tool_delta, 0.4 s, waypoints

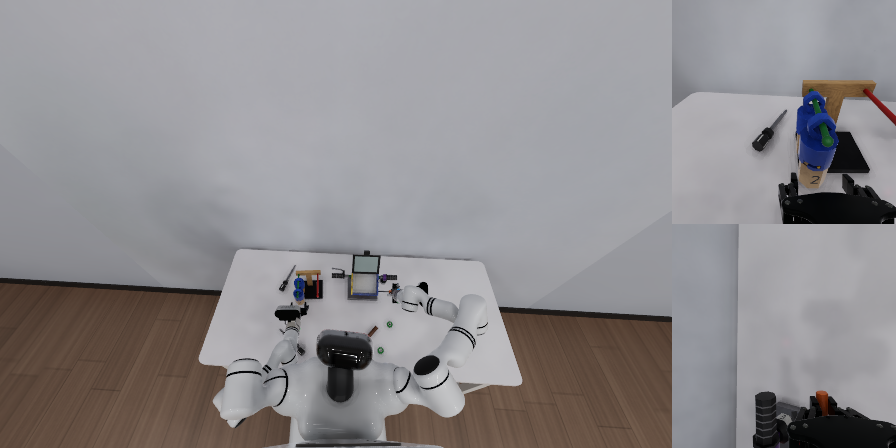R 271 1178 536, 3 87 50, -4 50 -87, 13. L -177 1204 481, -1 60 80, 100 0 2, 58. Camera 1281, 0 78 63, 100 0 0

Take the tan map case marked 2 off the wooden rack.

R466501499500499499487 L500500500500500500501
